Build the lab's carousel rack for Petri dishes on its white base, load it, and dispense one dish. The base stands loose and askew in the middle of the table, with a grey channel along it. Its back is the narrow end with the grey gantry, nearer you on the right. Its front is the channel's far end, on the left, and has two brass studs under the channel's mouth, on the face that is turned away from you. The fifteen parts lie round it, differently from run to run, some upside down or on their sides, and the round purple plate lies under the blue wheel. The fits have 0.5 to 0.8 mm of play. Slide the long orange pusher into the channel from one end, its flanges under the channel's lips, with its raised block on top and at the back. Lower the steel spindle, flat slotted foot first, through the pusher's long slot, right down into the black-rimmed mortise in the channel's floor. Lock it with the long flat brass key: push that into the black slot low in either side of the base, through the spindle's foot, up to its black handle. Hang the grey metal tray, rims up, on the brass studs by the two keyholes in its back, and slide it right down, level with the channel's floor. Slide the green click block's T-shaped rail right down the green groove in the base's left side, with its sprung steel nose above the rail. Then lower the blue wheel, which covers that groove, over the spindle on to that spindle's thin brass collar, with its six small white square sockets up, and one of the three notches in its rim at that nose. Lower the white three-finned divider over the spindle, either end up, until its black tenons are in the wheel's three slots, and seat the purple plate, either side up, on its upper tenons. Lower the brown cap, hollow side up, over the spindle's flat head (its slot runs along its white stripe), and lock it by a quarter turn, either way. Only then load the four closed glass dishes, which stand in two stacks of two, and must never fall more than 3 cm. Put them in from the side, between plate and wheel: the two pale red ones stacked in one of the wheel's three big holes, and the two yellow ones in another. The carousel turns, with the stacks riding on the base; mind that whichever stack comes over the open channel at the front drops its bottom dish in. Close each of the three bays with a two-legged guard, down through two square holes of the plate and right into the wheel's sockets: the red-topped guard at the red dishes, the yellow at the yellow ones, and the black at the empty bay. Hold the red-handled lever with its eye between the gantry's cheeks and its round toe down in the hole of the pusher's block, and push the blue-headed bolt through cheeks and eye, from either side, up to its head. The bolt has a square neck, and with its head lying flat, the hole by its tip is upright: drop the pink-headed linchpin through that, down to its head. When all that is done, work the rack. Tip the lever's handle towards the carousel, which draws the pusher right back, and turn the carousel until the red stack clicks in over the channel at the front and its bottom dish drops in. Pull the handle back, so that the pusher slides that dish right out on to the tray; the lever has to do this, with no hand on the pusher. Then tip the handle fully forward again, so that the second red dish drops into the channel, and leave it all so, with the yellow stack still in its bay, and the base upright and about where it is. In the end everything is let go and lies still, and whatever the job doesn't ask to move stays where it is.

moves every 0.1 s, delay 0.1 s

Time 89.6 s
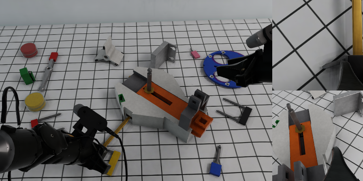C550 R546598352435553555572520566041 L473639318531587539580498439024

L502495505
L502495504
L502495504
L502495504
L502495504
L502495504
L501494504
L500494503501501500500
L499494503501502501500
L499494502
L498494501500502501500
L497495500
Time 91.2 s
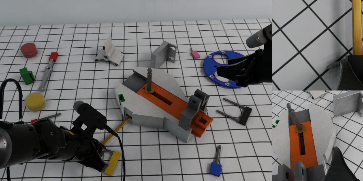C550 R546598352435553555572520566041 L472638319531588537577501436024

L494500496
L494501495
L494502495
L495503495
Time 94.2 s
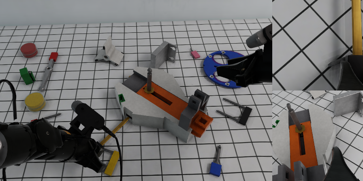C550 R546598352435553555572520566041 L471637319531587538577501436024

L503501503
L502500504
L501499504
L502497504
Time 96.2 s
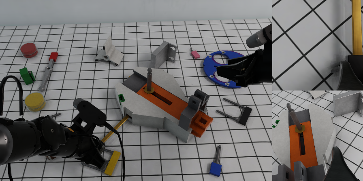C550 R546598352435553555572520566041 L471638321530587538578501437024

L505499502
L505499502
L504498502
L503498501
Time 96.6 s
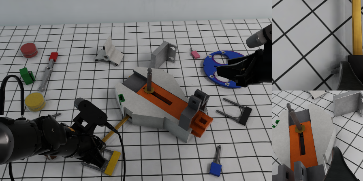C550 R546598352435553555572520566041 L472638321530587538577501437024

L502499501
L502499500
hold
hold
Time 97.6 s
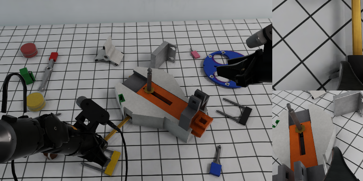C550 R546598352435553555572520566041 L473637322531587538577500436024

L501500503
L501500503
L500500502
L500500502
hold
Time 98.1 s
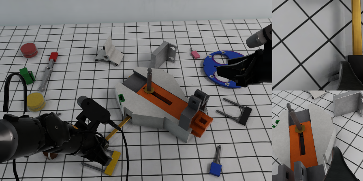C550 R546598352435553555572520566041 L474637322532587538577500436024

hold
hold
hold
L503500504
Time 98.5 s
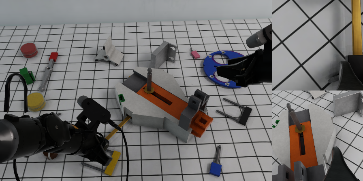C550 R546598352435553555572520566041 L474637323532587539577500436024

L506499508
L509499511
L510499512
L510500511
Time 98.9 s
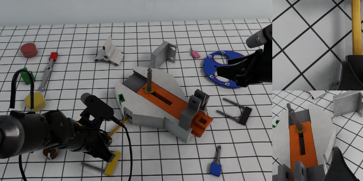C550 R546598352435553555572520566041 L476637326531586539577501436024

L510500511
L510500510
L510500510
L510500510499500500500
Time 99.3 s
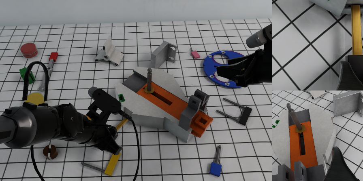C550 R546598352435553555572520566041 L480637330532586540577501436024

L509500510
L509500510
L509500510
L508500508
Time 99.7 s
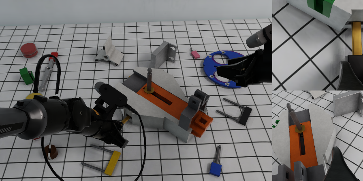C550 R546598352435553555572520566041 L483637334532586540577501436024

L506500507
L506500506
L506500506
L506500506
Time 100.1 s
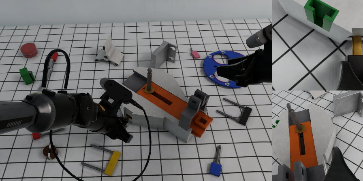C550 R546598352435553555572520566041 L485637336532586540577501436024

L505500506
L505500506
L503500504
L503500504
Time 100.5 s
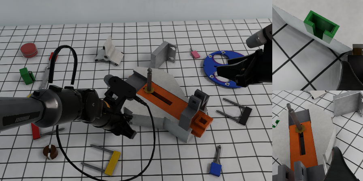C550 R546598352435553555572520566041 L487637339532586540577501436024

L503500504
L502500503
hold
hold
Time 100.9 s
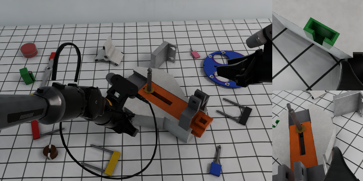C550 R546598352435553555572520566041 L488637340532586539577501436024

hold
hold
hold
hold
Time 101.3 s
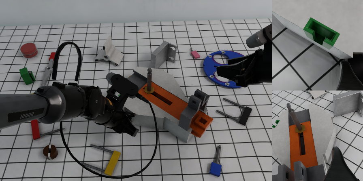C550 R546598352435553555572520566041 L488637340531587539577501436024

L501500501501500500514
L501500501501500500512
L500499501501500500507
hold
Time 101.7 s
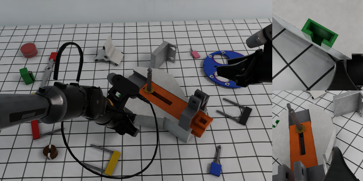C550 R546598352435553555572520566041 L488638340531587539577501436035

hold
hold
R498500503503497497500 L494489496
R497501505506495495500 L490478491
R498503504509493490493 L487466490501500498500
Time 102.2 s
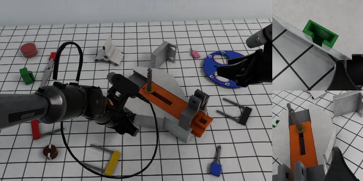C550 R546598352435553555572517568041 L488634340532586541577502436035

R501506502511492487493 L485462488500500497500
R502506501509493489495 L486471489498501498500
R500510514507494491493 L490474492497502496500
R498512528505495494494 L493473497498504493500
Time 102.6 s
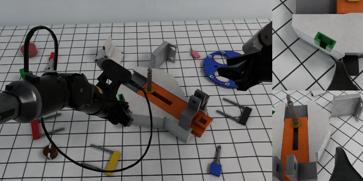C550 R546599353436554555567503575031 L485622339535583543576501435035

R496514541504495495500 L496466503500505490500
R497510531503497497500 L498474502500504492500
R495510531502497499500 L499479500500505492500
R493512533502496499500 L498483498499505491500
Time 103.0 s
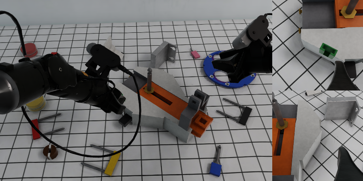C550 R545603363436555554564498577029 L484613342544578545574497433035

R491514540502495500500 L498480498500507489500
R492511527501496500500 L499485498500505491500
R490514525501495501500 L500490496500506491500
R488516527501495501500 L501495494499506490500
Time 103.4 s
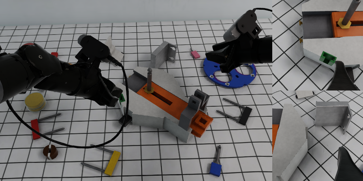C550 R543607375435554554563498578029 L483608344553572545571492430035

R486520534501494502500 L502497492499507488500
R485524535500494502500 L502498492500506488500
R484526533500494503500 L502499492500506488500
R484526530499495503500 L503499492500506489500
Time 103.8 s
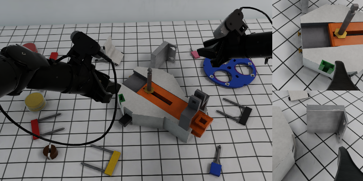C550 R540614387432551552559498580029 L482605345562564546567488426035

R487518519499496502500 L503500492499505491500
R488516514499496501500 L504499493499504493500
R488515512500496501500 L503498493499503494500
R487515511500496501500 L503498494500503495500
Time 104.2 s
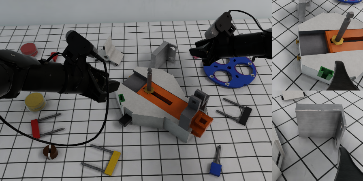C550 R537620393430550550558499582029 L482604346566559547564487425035

R488515509499497501500 L503499493499503495500
R489512507 L503499493499503495500
R490510505 L503500492498503496500
R491508504 L503501491497503496500
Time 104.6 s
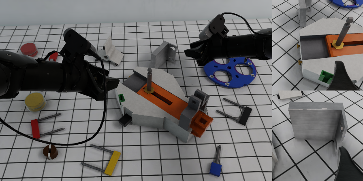C550 R534625397428550549557501582029 L482602346568556548564488424035

R491507503 L503503491497503497500
R491508503 L503503491497502497500
R491508503500498500500 L504503491497502497500
R493507502 L503503491497502497500
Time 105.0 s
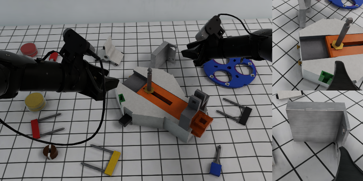C550 R532627398428550548556501583029 L482602346568556547563487424035

R495505501 L503501493498502498500
R496503500 L502500496
R496501500 L501500498
R496501499
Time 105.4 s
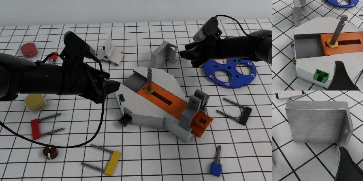C550 R532627399428550548556501583029 L483603344570555545562484423035

R497502499
R498502499
R498501499
R498500499
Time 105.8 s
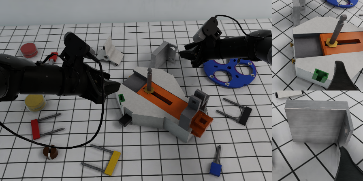C550 R531628399428550548555501583029 L483603344570555545562484423035

hold
hold
hold
hold
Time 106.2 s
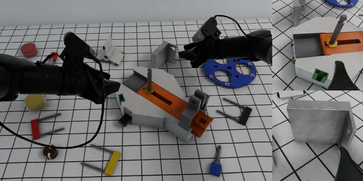C550 R531628398427550547555501584029 L483603344570555545562484423035

hold
R494504505500501500500
R488508509501502500500
R489508508
R490509509
R492507510500503500500
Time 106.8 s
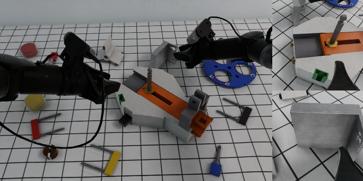C550 R526630399426549546553501584029 L483603344570555545562484423035

R494506512501504500500
R498505509501504499500
R499505508501503499500
R499504508
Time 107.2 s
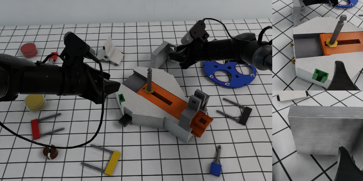C550 R524632401427549547555502584029 L483603344570555545562484423035

R498504509
R499504507
R498504507
R498503507
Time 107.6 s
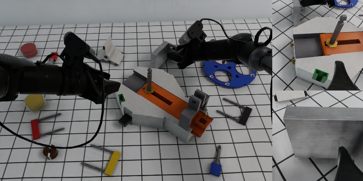C550 R522633402427549547555502583029 L483603344570555545562484423035

R500502507
R501501505
R503501505
R503500504
